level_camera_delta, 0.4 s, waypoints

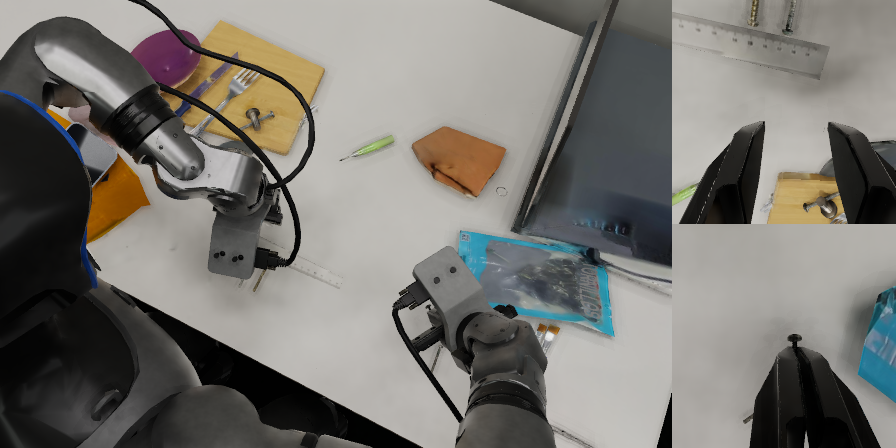R 118 707 147, -26 88 40, 85 0 53, 2. L -102 702 272, -1 99 16, -98 -4 19, 35. Camera 756, 0 94 35, 100 0 0

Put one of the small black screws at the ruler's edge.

R478498510503517502498 L502498527500490500505
